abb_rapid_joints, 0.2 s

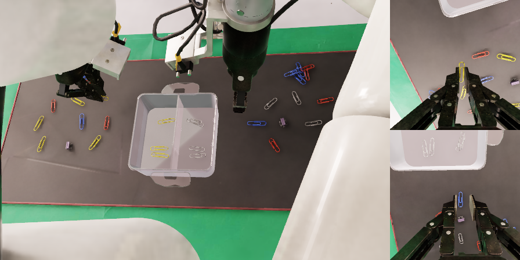R joints 122 -68 -93 68 -83 -79 46, 424 -122 82, 1 14 -99, 100 -4 0, 19. L joints -124 82 102 -46 81 81 -19, 466 137 51, 1 -4 -100, -96 29 -2, 7. Camera 4 -205 865, 42 18 -89, 5 -98 -17
T_ROB_R: MoveAbsJ [121.9,-68.1,-92.8,67.6,-82.6,-79.0,46.5], vmax, fine, tool0;
T_ROB_R: g_MoveTo 19.0;
T_ROB_L: MoveAbsJ [-123.6,82.3,102.5,-45.7,80.5,80.5,-19.0], vmax, fine, tool0;
T_ROB_L: g_MoveTo 7.1;

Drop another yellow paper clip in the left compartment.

T_ROB_R: MoveAbsJ [121.6,-65.9,-94.0,68.4,-83.9,-79.6,43.1], vmax, fine, tool0;
T_ROB_R: g_MoveTo 19.6;
T_ROB_L: MoveAbsJ [-126.0,81.4,100.8,-50.0,78.8,81.3,-21.6], vmax, fine, tool0;
T_ROB_L: g_MoveTo 0.0;
